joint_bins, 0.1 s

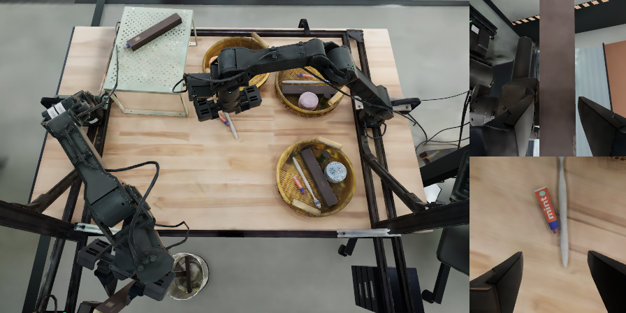R joints 5 136 126 -77 4 76, -24 12 94, 8 6 -100, 31 -95 -4, 53. L joints -53 132 129 -53 44 -135, -513 222 217, -74 31 -60, -37 -93 -1, 36. Camera -438 -11 854, 34 0 -94, 0 -100 0

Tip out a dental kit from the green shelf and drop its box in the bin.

128 129 125 129 128 127 101 128 128 128 128 128 128 179
